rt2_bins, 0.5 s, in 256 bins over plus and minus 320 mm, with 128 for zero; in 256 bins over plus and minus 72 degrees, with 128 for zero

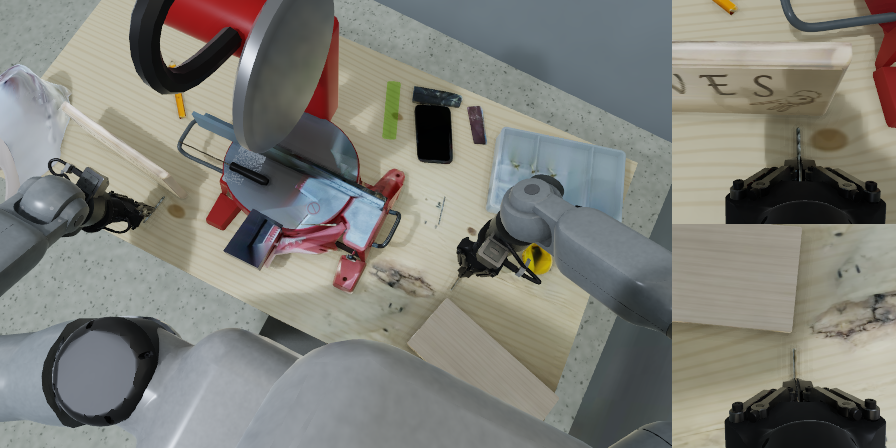R 384 -140 21, -20 3 -98, 17 99 0, 4. L 214 535 22, 37 -4 -93, -11 -99 -1, 4. Camera 100 19 1022, 25 13 -96, 44 -90 0

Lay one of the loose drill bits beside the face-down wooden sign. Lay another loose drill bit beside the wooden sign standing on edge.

0 128 128 125 128 128 128 186 129 128 125 128 128 128 187
